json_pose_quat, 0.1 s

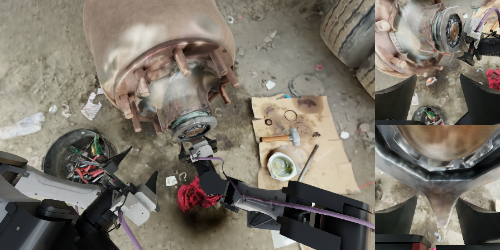R 220 24 430, 89 45 -9, 45 -89 5, 75. L 103 132 619, 83 -47 -29, -55 -66 -52, 87. Camera 58 -1 1042, 33 7 -94, 9 -99 -4
{"right": {"position": [0.220, 0.024, 0.430], "rotation": [0.138, -0.712, -0.190, -0.662], "gripper": 0.075}, "left": {"position": [0.103, 0.132, 0.619], "rotation": [0.017, -0.688, 0.413, -0.597], "gripper": 0.087}}

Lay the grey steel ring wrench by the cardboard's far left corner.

{"right": {"position": [0.224, 0.010, 0.429], "rotation": [0.112, -0.715, -0.180, -0.666]}, "left": {"position": [0.102, 0.131, 0.631], "rotation": [0.003, -0.689, 0.393, -0.609]}}
